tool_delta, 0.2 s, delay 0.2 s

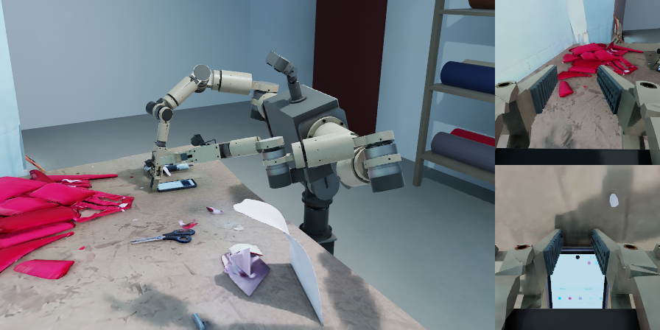R -392 790 1903, -21 98 -8, -37 0 93, 34. L -212 446 1264, -87 28 40, 46 18 87, 46. Base. Head -8 58. Camera 808, 0 34 94, 100 0 0

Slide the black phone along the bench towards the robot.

R482499496501498498499 L500500500500500500499 B500500500 E501500
